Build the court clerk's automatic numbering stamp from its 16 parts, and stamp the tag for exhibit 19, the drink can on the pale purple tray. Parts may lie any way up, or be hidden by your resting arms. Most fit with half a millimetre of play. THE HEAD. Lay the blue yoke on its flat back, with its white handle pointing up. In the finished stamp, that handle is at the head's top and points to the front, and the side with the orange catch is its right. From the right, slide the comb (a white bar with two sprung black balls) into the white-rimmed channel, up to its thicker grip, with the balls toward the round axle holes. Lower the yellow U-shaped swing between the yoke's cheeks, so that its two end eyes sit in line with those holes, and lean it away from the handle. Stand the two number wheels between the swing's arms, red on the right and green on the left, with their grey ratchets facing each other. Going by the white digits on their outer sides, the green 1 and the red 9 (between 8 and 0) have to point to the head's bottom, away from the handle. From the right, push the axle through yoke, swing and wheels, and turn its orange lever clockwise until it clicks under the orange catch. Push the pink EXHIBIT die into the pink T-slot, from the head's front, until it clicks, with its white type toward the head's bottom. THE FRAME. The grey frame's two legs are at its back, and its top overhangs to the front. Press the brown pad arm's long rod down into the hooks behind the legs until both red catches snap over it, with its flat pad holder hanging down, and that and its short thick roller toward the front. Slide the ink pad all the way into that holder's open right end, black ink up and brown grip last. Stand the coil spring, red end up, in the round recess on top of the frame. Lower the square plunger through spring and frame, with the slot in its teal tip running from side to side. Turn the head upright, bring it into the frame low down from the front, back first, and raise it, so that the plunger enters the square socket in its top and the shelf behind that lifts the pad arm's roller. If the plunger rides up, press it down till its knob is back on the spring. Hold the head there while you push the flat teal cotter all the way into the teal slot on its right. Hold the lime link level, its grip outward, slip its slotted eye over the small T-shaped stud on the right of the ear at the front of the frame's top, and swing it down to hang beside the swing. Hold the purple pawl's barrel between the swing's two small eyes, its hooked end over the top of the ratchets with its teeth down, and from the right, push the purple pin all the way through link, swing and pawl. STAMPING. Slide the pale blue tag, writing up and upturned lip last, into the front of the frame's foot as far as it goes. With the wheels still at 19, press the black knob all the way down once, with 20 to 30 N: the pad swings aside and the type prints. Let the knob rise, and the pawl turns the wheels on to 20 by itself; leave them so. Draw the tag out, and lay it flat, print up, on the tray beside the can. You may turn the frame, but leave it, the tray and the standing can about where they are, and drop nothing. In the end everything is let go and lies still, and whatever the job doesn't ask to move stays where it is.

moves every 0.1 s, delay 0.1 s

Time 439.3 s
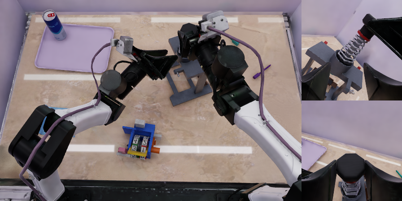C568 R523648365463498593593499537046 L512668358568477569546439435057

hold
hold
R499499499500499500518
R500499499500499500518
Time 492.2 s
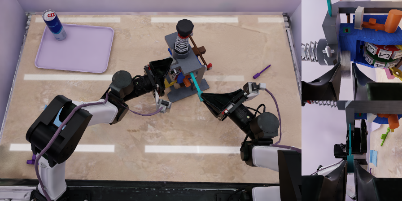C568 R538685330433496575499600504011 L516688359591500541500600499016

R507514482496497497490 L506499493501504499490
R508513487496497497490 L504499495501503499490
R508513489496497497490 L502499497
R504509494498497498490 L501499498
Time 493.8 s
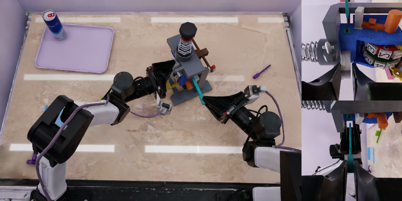C568 R540689329433502574500600497011 L518688357593500537501600500016

R498498500504498499490 L499498500
R499497500504499499490
R499497500503499499490 L499498500
R499497499
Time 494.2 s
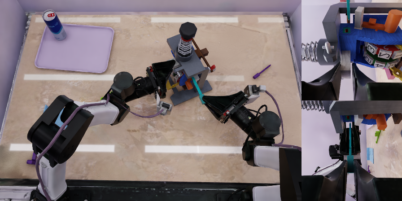C568 R540689330433501574500600498011 L518688357593500537501600500016

R499498499
R499499499 L499498500
R499500498
hold
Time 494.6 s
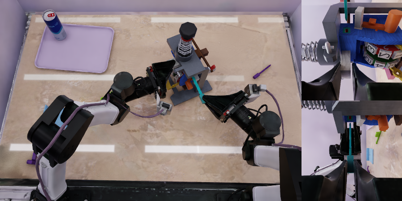C568 R540688330433501574501600500011 L518688357593500537501600500016

R498499501 L499498500
R498498505500499501490
R497497507
R497500509
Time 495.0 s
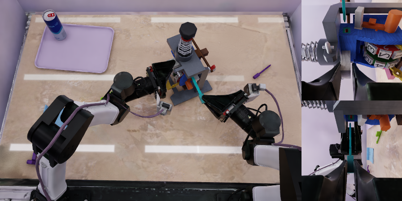C568 R539687331432500573501600502011 L518688357593500537501600500016

R496503508
R498504506497500501490 L499498500
R500504505
R501502504 L499498501
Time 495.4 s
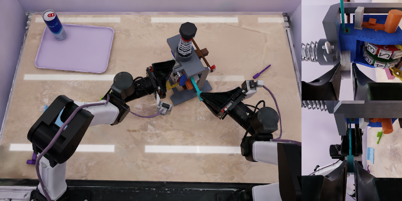C568 R538687332431499572501600502011 L518688357593499537501600500016

R502503503498501501490 L499498501
R502504503497501501490
R502504503497501501490
R501502502
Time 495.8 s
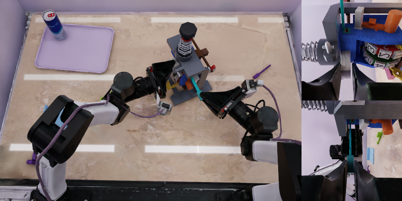C568 R538688332431500572501600501011 L518688357593499537501600500016

R501502502
R501502501
R502502501
R501501501
hold
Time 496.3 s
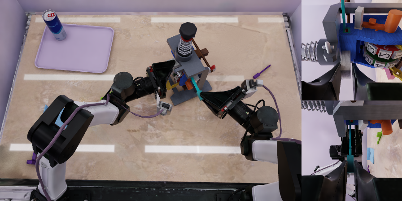C568 R538688333431500572500600501011 L518688357593499537501600500016

hold
hold
hold
hold
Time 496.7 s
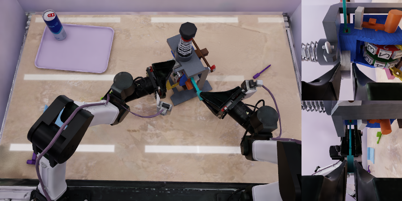C568 R538688333431501572500600499011 L518688357593499537501600500016

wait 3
R500498502501500501490
R499497504
R498498506
R498498506
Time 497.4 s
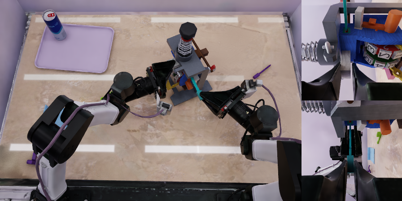C568 R538688334431501572500600499011 L518688357593499537501600500016

R498500505
R497500504
R497500502
R497499501
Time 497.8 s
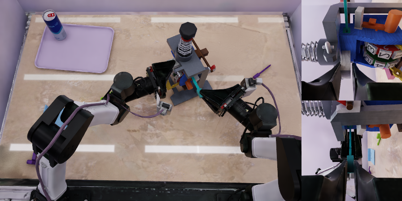C568 R538688335431501572499600498011 L518688357593499537501600500016

R498499500
R498499500
R498499500
hold
hold
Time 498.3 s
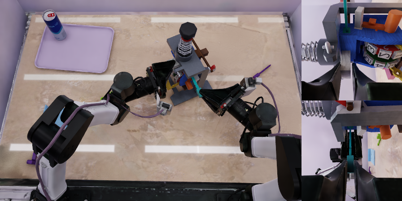C568 R538688335431500572499600499011 L518688357593499537501600500016

hold
hold
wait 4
R498502504499500501507
R496504509497500501500
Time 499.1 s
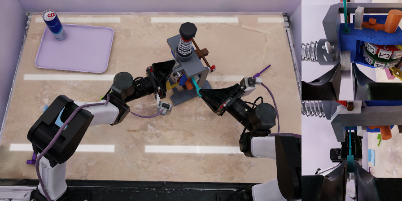C568 R537688335431500572499600499011 L518688357593499537501600500016

R495504512497500501500
R495505513496501500500
R496505512496501500500
R495505512496500500500
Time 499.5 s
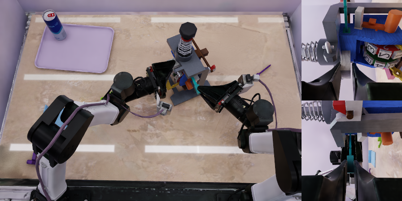C568 R536688339431499572499600499011 L518688357593499537501600500016

R496505509496500500500
R496505508497500500500
R496505507497500500500
R496505508497500500500
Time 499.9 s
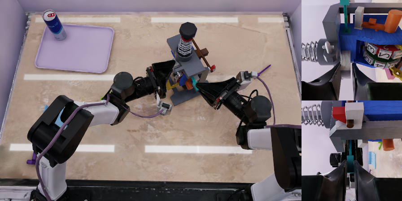C568 R535688341431499572498600499011 L518688357593499537501600500016

R497502505499500500500
R498499502500500500500
hold
hold
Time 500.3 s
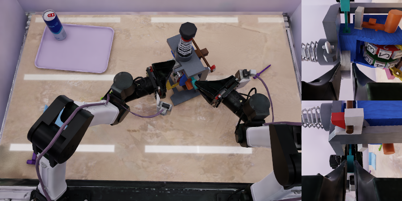C568 R534688342431499572498600499011 L518688357593499537501600500016

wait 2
R499499500500499500514
R499499500500499500506
hold
R502502500
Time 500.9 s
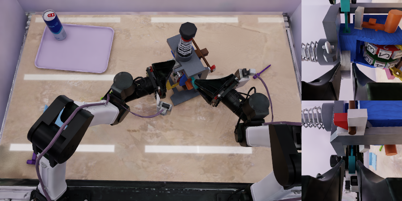C568 R534688343431499572498600500018 L518688357593499537501600500016

R502502500
R502502500
R502502500
R502504497
R502505493
R502505492499506499500
R504506491499511498500
R505504492500515498500
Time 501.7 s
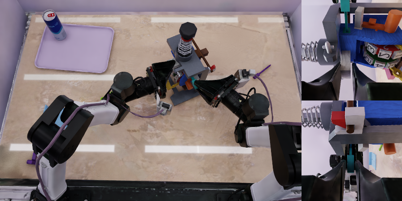C568 R534689342433500574498600498017 L518688357593499537501600500016

R505499493502517498500
R505502495501518497500
R507503496501519497500
R508502498501519497500
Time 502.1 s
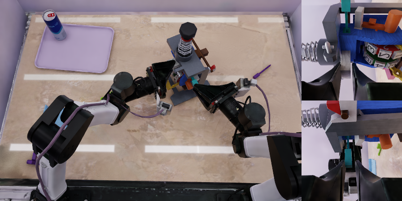C568 R534689339443501582499600498017 L518688357593499537501600500016

R509503501500519497500
R507499501501518498500
R506496500502518499500
R506498499502513499500
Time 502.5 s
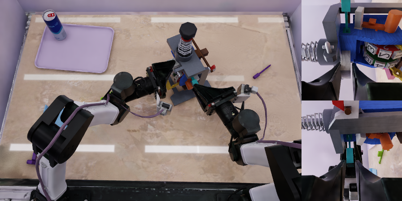C568 R533688339455500589498600499017 L518688357593499537501600500016

R508501500501510498500
R509502500501507498500
R507501498501505498500
R504501497501503498500
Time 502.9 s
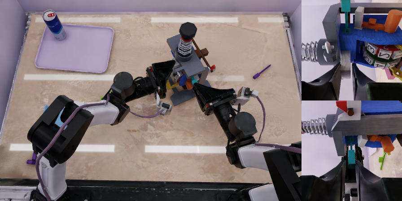C568 R535688340461500592498600499017 L518688357593499537501600500016

R503501496
R502501496
R501500497
R500499498
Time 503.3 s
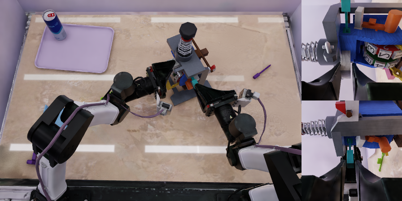C568 R535689339463501593500600498017 L518688357593499537501600500016

R499497499
R499497500
R499497500
hold
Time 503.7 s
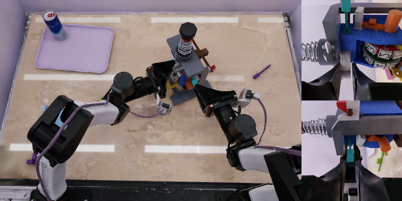C568 R535688339463500593500600500017 L518688357593499537501600500016

hold
hold
R500500500500500500483
R500500500500500500483
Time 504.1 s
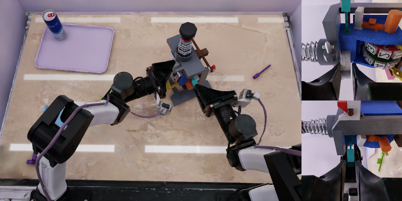C568 R535688339463500593500600500014 L518688357593499537501600500016

R500500500500500500490
R500500500500500500490
R500500500500500500490
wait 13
R499499503500500500507
R498497506
R496497510
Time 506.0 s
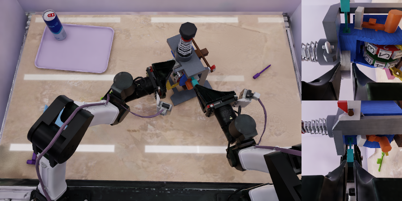C568 R535688339463500593500600500011 L518688357593499537501600500016

R495497513
R494497515
R493497515
R493497515
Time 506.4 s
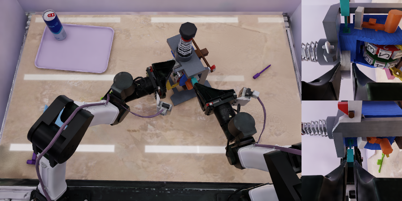C568 R535688341463501593501600499011 L518688357593499537501600500016

R493497515
R496499510
R498500505
R499501501
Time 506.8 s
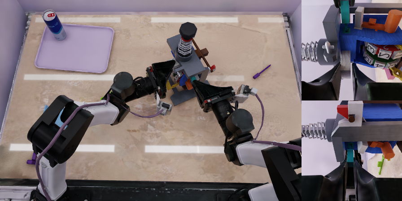C568 R534688343464501593501600499011 L518688357593499537501600500016

hold
hold
hold
hold
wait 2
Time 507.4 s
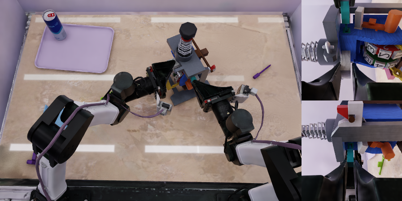C568 R534688343464500593501600500011 L518688357593499537501600500016

hold
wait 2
R499499503500499501500
R499497506500498502500
R498497510499498502500
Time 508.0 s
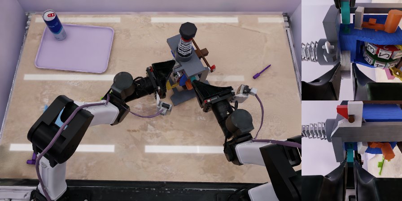C568 R534688343464500593500600500011 L518688357593499537501600500016

R497496514499497502500
R496496515499497502500
R495496515499497502500
R494496511499497502500
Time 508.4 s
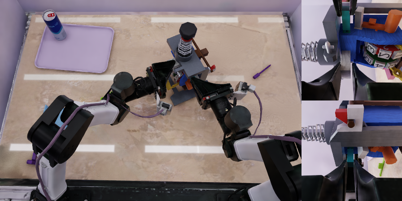C568 R532688346463500593500600500011 L518688357593499537501600500016

R492496509499497502500
R491496508500497502500
R495497506500499501500
R497498504
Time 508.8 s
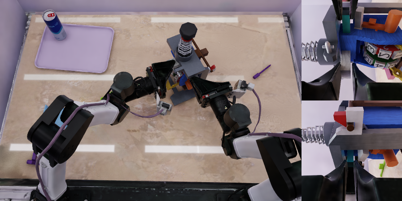C568 R532688347462499593499600500011 L518688357593499537501600500016

R499499503499500499500 L501498499
R499499502 L501498499
R499499503
R499499503
R499499502
R499499503
R499499503
R499499503
R499499503
R499499502
R499499503
R499499502
R499499503
R499499503
R499500501
R500500500500500500500
R500500500500500500514
R500500500500500500506
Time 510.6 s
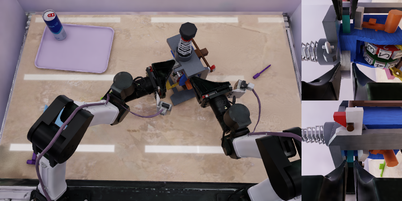C568 R532688347462499593499600500012 L518688357593499537501600500016

hold
hold
hold
hold
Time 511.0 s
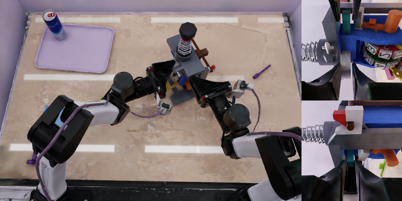C568 R532689347462499592499600501017 L518688357593500537501600500016

hold
R504497494501500501500
R507495490502499501500
R507494489
R507495487
R507496487
R508500487500500500500
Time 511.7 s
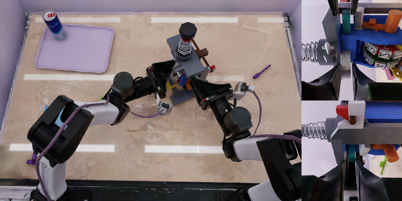C568 R532688344461498592499600502017 L518688357593500537501600500016

R508501488
R508500489
R508501489499501500500
R508503489
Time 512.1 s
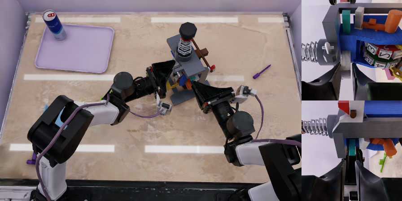C568 R534688341461498592499600502017 L518688357593500537501600500016

R506502492
R505501495
R505502497
R504502497
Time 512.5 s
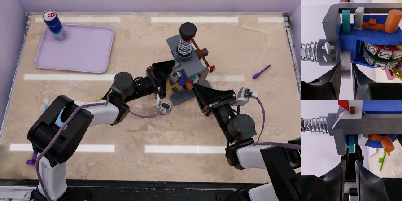C568 R534688339461498592499600502017 L518688357593500537501600500016

R505502497
R505502498
R504501498
R502501499
hold
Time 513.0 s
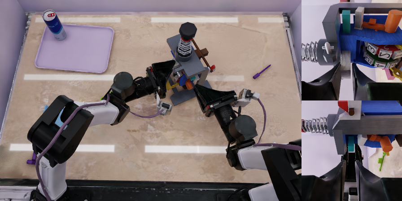C568 R535688339462498593499600502017 L518688357593500537501600500016

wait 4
L500500500
hold
L500500500500500500514
L500500500500500500514
L500500500500500500513
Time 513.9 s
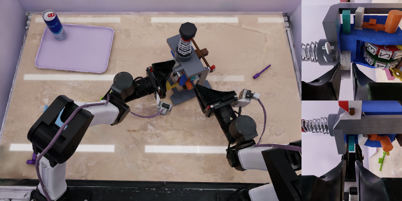C568 R535688339462498593499600501017 L520686355594497535502600502028

L494506506498497502500
L493507507498497502500
L493507507498497502500
L493507507498497502500
L491506506498498501500
L489504504
L485503502499499501500
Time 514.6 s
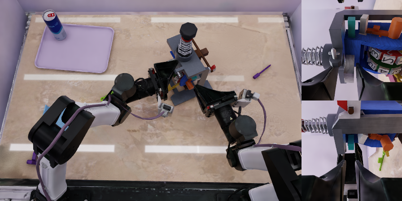C568 R535688339462499592499600501017 L520686355594497534502600502029

L481501500500499500500
L477501497
L475501497
L477501500
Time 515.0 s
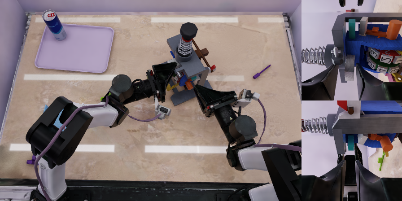C568 R535688339462499592499600501017 L518686352595497531503600502030

L477503505499495501500
L478504508499494501500
L476506510498493501500
L475507511497492502500
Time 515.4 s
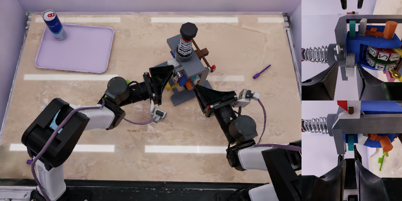C568 R535688339462499592499600501017 L516686349596497529503600502030

L474508513497491502500
L475509514496491502500
L479528515490491505500
L484552516483491509500
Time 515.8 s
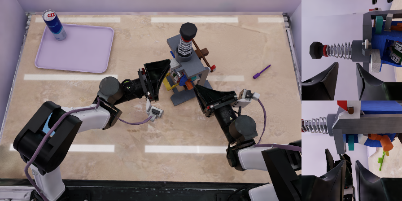C568 R535688339462499592499600501017 L513672349595484528511598517030

L486563517480492510500
L486564518479491511500
L486564518479491511500
L488561517480492511500
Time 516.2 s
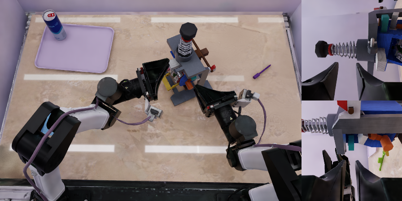C568 R535688339462499592499600501017 L511674349594485529510598516030

L492554515482494509500
L497545511485496508500
L500533506488498506500
L501519502492499504500
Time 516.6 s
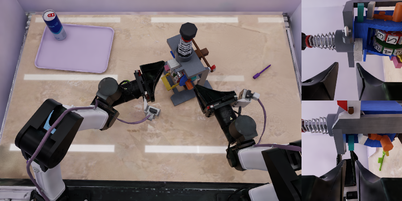C568 R535688339462499592499600501017 L509685353593495536503600505030

L501510500495500503500
L502506498497501501500
L502502498
L502498498
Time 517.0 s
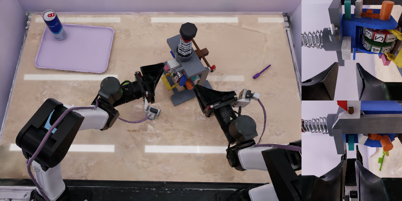C568 R535688339462499592499600501017 L509688353593499537501600501030

L501498498
L501498498
L501498499
L500498499
L500497499
L500497499
L501497499
L500498499
R501504500501499496500 L500497499
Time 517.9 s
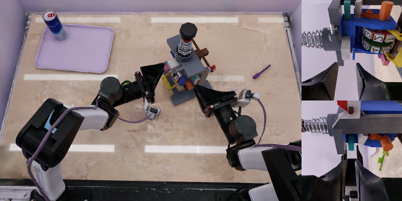C568 R535688339462499592499600501017 L509688353593499537501600500030

R501507500502498491500 L500497499
R501511500503498487500 L501498499
R501512499505497484500
R502514499507497480504
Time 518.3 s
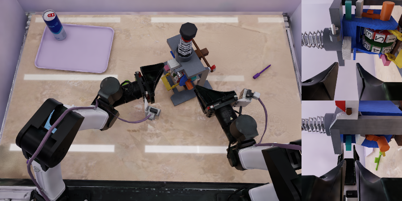C568 R535690339460500592506600502017 L509688353593498537501600500030

R504516500508497477500
R505514501511497474506
R505513501512497473500
R505512502513497472500
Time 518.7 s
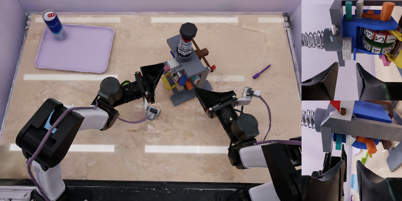C568 R537695339458504591526596508023 L509688353593498537501600501030

R506511502513497472500
R506511503513497472505
R507512503513497472505
R506514503512497472506
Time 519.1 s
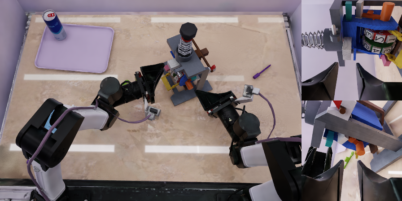C568 R539699339457505590548586518027 L509688353593498537501600501030

R507515503512497472500
R507513503513497472500
R508512503513497472500
R508510503514497472500
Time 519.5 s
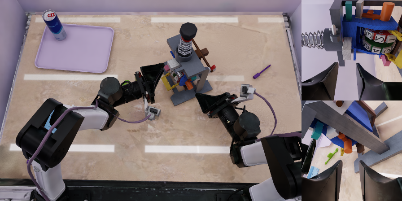C568 R541704339456509589566570525030 L509688353593498537501600501030

R508508503514497472500
R506509502514497472507
R503509502514496471507
R505510503514497471507
